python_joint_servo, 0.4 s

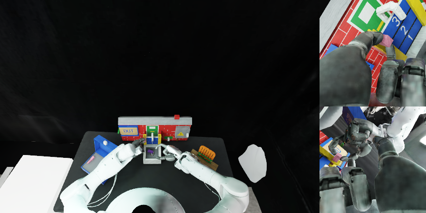R joints 69 -46 -4 83 -58 -16 27, 465 -39 170, -9 93 -36, -99 -11 -3, 52, tips -58 -60 201, -55 -124 201, -26 -72 102, -8 -80 92, 10 -88 83. L joints 49 -33 37 89 5 -51 -27, 569 59 159, 68 -73 -6, -4 4 -100, 13, tips -41 86 189, -42 108 190, -23 77 100, -6 82 91, 13 89 80. Camera -47 -36 1183, 68 -1 -73, 2 -100 3
right.servo_j([1.209, -0.808, -0.074, 1.452, -1.013, -0.271, 0.477])
right.gripper.move(0.052)
right.move_thumb(-0.058, -0.060, 0.201)
right.move_index(-0.055, -0.124, 0.201)
right.move_middle(-0.026, -0.072, 0.102)
right.move_ring(-0.008, -0.080, 0.092)
right.move_little(0.010, -0.088, 0.083)
left.servo_j([0.860, -0.582, 0.638, 1.546, 0.093, -0.895, -0.472])
left.gripper.move(0.013)
left.move_thumb(-0.041, 0.086, 0.189)
left.move_index(-0.042, 0.108, 0.190)
left.move_middle(-0.023, 0.077, 0.100)
left.move_ring(-0.006, 0.082, 0.091)
left.move_little(0.013, 0.089, 0.080)

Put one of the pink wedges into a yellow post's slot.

right.gripper.move(0.054)
right.move_thumb(-0.058, -0.061, 0.201)
left.servo_j([0.858, -0.584, 0.638, 1.547, 0.094, -0.891, -0.469])
left.gripper.move(0.037)
left.move_thumb(-0.046, 0.076, 0.194)
left.move_index(-0.045, 0.117, 0.193)
left.move_ring(-0.006, 0.082, 0.090)
